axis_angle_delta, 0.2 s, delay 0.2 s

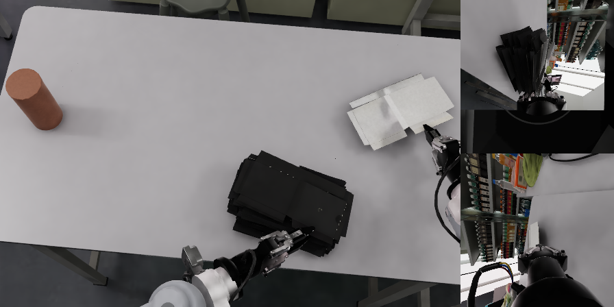R 676 -409 45, 85 32 -43, -38 -22 -90, 1. L 390 -168 109, 58 -77 -28, 32 -9 94, 30. Camera 141 -54 1117, 36 5 -93, 14 -99 0

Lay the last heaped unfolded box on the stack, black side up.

right position: -1.1 2.9 4.8; rotation: -0.10 -0.12 0.99 4.7; gripper: 0.0
left position: -3.8 -0.6 0.1; rotation: -0.07 0.22 -0.97 0.7; gripper: 3.0
